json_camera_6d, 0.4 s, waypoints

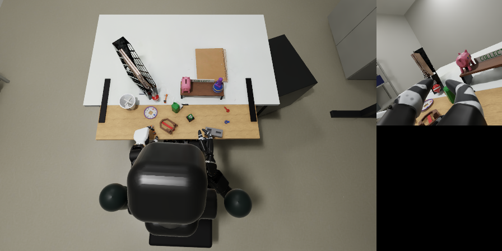R 67 22 1007, -45 -89 9, 72 -30 62, 15, tips 6 55 210, 13 87 202, -3 55 138, -25 64 135, -47 75 136. L -200 46 1144, 60 -12 79, -46 -87 21, 35, tips 7 47 189, 16 135 185, 25 88 133, 47 96 126, 69 107 120. Camera 1120, 1 -32 -95
{"right": {"position": [0.067, 0.022, 1.007], "rotation": [0.526, -0.346, -0.777, 0.720, -0.305, 0.624], "gripper": 0.015, "thumb": [0.006, 0.055, 0.210], "index": [0.013, 0.087, 0.202], "middle": [-0.003, 0.055, 0.138], "ring": [-0.025, 0.064, 0.135], "little": [-0.047, 0.075, 0.136]}, "left": {"position": [-0.200, 0.046, 1.144], "rotation": [-0.660, 0.486, 0.573, -0.456, -0.865, 0.208], "gripper": 0.035, "thumb": [0.007, 0.047, 0.189], "index": [0.016, 0.135, 0.185], "middle": [0.025, 0.088, 0.133], "ring": [0.047, 0.096, 0.126], "little": [0.069, 0.107, 0.120]}}

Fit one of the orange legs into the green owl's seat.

{"right": {"position": [0.065, 0.017, 1.005], "rotation": [0.478, -0.314, -0.821, 0.733, -0.373, 0.569], "gripper": 0.029, "thumb": [0.006, 0.054, 0.210], "index": [0.013, 0.087, 0.202], "middle": [-0.003, 0.055, 0.138], "ring": [-0.025, 0.064, 0.135], "little": [-0.047, 0.075, 0.135]}, "left": {"position": [-0.200, 0.041, 1.129], "rotation": [-0.664, 0.483, 0.572, -0.448, -0.868, 0.214], "gripper": 0.000, "thumb": [0.009, 0.061, 0.194], "index": [0.017, 0.126, 0.184], "middle": [0.025, 0.088, 0.133], "ring": [0.047, 0.096, 0.126], "little": [0.069, 0.107, 0.120]}}
